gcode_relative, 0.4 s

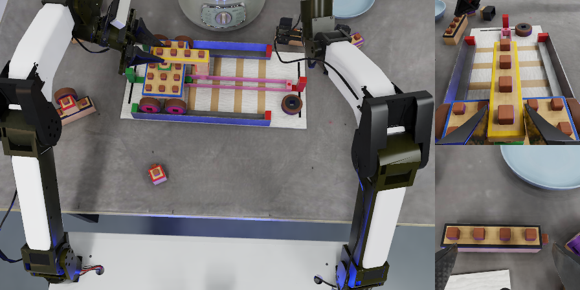R 578 -234 80, 70 -10 -71, -13 -99 0, 87. L 473 125 127, -3 -87 -49, -100 4 -2, 31. Camera -2 -28 795, 35 2 -94, 3 -100 -1

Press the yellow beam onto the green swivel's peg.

T1 G91 G1 X0.0 Y0.0 Z0.0 A0.0 B0.0 C0.0 S88.2
T2 G91 G1 X-1.0 Y-1.0 Z-0.4 A0.0 B0.0 C0.0 S0.0
